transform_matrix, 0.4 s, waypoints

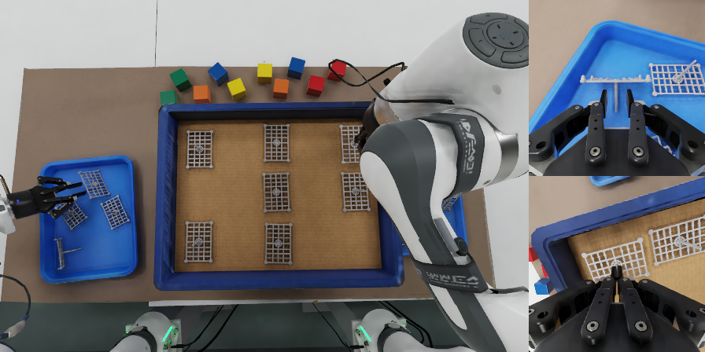R 590 -215 303, -1 -1 -100, -97 26 1, 4. L 505 591 49, 34 -66 -67, -89 -45 -1, 30. Camera 442 4 868, 12 0 -99, -1 -100 0
right matrix: -0.260 -0.966 -0.014 0.590 -0.966 0.260 -0.006 -0.215 0.010 0.012 -1.000 0.303; gripper: 0.004
left matrix: 0.298 -0.892 0.339 0.505 -0.598 -0.452 -0.662 0.591 0.744 -0.005 -0.668 0.049; gripper: 0.030

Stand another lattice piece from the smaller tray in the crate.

right matrix: -0.250 -0.968 -0.002 0.590 -0.968 0.250 0.003 -0.218 -0.002 0.003 -1.000 0.280; gripper: 0.000
left matrix: 0.306 -0.888 0.342 0.515 -0.593 -0.459 -0.661 0.575 0.745 -0.001 -0.668 0.026
